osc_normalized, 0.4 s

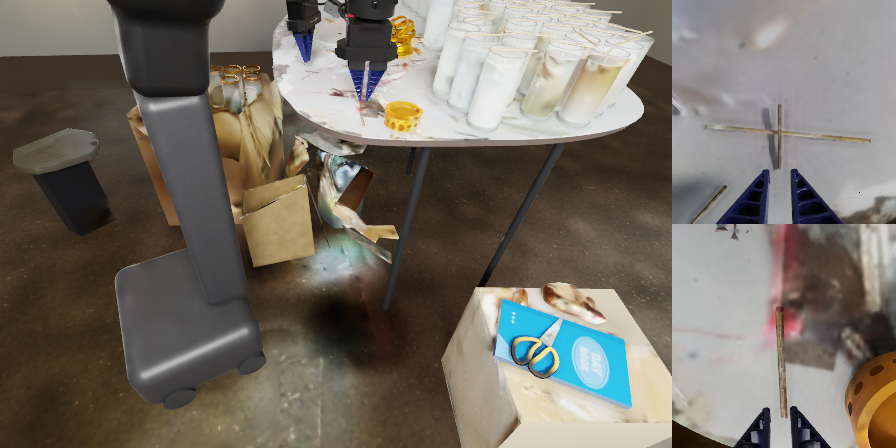R 309 -228 54, 4 8 -100, 90 -43 0, 14. L 313 64 39, 10 -12 -99, -78 -63 0, 15. Camera -124 -853 387, 38 62 -69, 87 -48 5

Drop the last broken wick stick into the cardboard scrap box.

[0.000, 0.000, 0.000, 0.000, 0.000, 0.000, 0.72, 0.028, -0.018, -0.116, -0.002, 0.002, -0.028, 0.71]
